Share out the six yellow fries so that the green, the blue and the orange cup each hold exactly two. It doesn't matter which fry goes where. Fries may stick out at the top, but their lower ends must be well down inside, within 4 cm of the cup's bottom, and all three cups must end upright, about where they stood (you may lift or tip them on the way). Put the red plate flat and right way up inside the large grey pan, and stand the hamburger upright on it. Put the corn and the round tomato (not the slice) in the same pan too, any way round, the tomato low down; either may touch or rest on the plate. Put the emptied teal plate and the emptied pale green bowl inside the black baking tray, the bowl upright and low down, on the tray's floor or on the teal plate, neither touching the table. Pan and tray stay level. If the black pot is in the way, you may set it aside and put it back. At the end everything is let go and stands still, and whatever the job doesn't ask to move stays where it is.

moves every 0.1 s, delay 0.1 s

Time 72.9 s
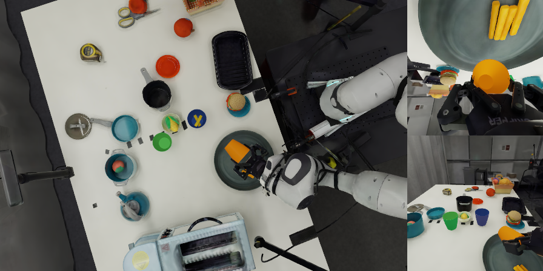C585 R535821262445570547434499425075e654699247

R488469471468507492490
R476479461456514491490
R469489457448518489490
R472494465456514490490
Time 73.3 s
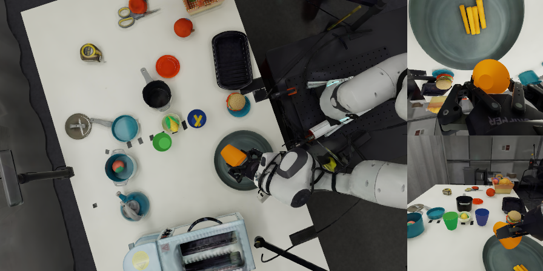C585 R530814255451581532428483433075e643686256

R475496467461513490490
R479489466465511492490
R485495466468510492490
R485492469471509494490
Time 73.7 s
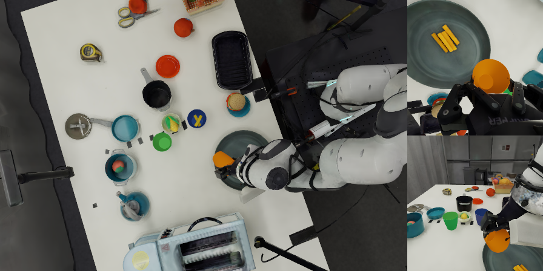C585 R522816248464593507416471455075e619675270

R484488476476508496490
R484491481479508496490
R484493483480509496490
R485494484481508496490
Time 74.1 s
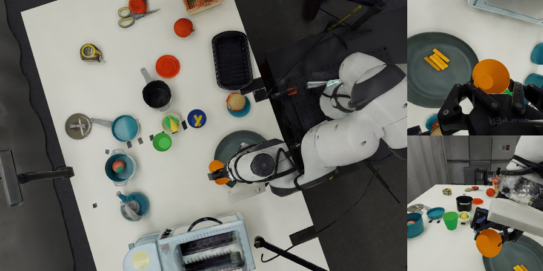C585 R517815240471595486409468473075e604673283

R483499485480510494490
R480498483477511493490
R471507475470515486490
R474510478475513488490
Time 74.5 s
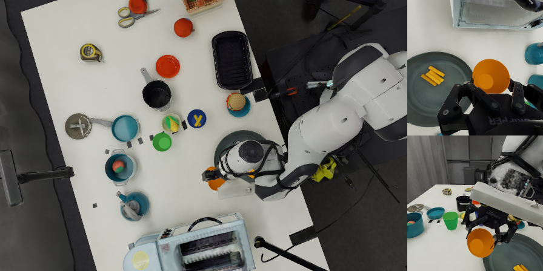C585 R513813235475592471405471488075e595674292

R464517469468516482490
R463531464468516480490
R462543459468515479490
R471549469477511485490
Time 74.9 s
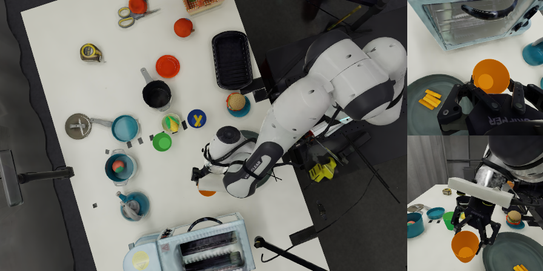C585 R503816226486583446401491511075e580684304

R483551478486507491490
R495543484493504496490e469541503
R502532488496502498490
R503519491
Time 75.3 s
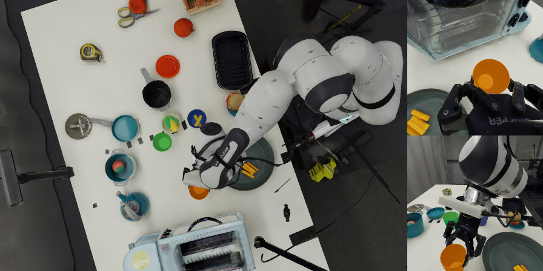C585 R498827223490577437401500516075e568696308

R503512495
R503508497
R505508498
R506508499
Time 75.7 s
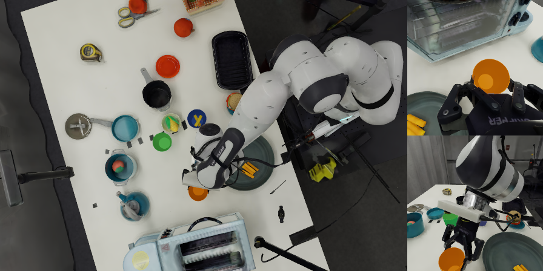C585 R497829221490576436401500516075e566699308

R507509499
R506509500
R505507500
R503504500
